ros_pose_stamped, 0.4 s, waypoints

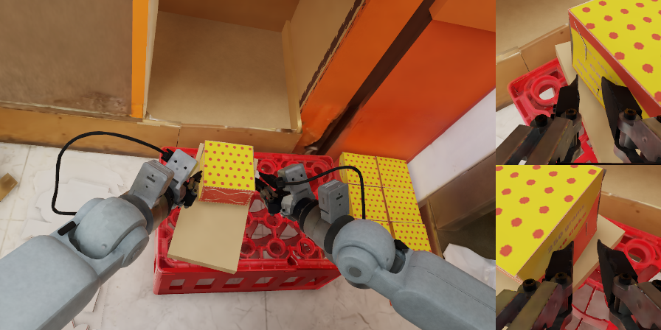R 526 0 131, 71 41 -57, 50 -87 0, 19. L 529 131 130, 69 -45 -57, -54 -84 0, 19. Camera 120 215 863, 50 -22 -84, -3 -97 24
right_pose: {position: {x: 0.5260, y: -0.0004, z: 0.1307}, orientation: {x: -0.857, y: -0.227, z: -0.446, w: 0.120}}
right_gripper: {position: 0.0195}
left_pose: {position: {x: 0.5291, y: 0.1306, z: 0.1303}, orientation: {x: 0.849, y: -0.251, z: 0.445, w: 0.131}}
left_gripper: {position: 0.0192}

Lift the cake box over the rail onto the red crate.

right_pose: {position: {x: 0.5049, y: -0.0398, z: 0.1707}, orientation: {x: -0.858, y: -0.227, z: -0.446, w: 0.118}}
right_gripper: {position: 0.0202}
left_pose: {position: {x: 0.5103, y: 0.1711, z: 0.1703}, orientation: {x: 0.850, y: -0.244, z: 0.447, w: 0.132}}
left_gripper: {position: 0.0206}
